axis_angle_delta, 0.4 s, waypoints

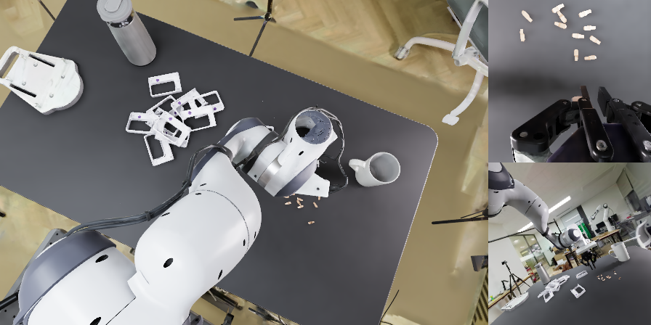R 617 -198 57, -1 -3 -100, -35 94 -2, 19. Camera 400 -163 964, 18 9 -98, 47 -88 0

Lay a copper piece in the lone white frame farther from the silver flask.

position: -2.5 -10.7 -1.2; rotation: 0.92 -0.39 -0.07 1.4; gripper: 2.0
